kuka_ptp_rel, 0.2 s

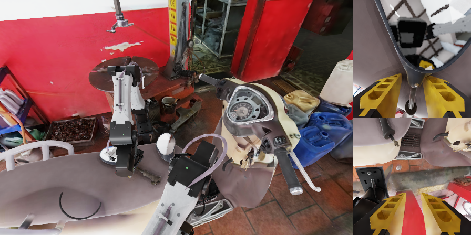R joints 41 44 49 -80 8 -51, 116 -238 150, 29 7 -95, 95 2 30, 28. L joints -105 108 73 -59 5 116, -94 3 33, -6 9 -99, 65 76 3, 38. Camera -31 -416 718, 22 68 -70, 95 -31 0

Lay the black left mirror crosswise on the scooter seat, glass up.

R: GRIP(28.1)
L: PTP_REL {A1 -2.08, A2 2.50, A3 3.47, A4 -0.64, A5 -0.08, A6 -0.02}
L: GRIP(39.3)
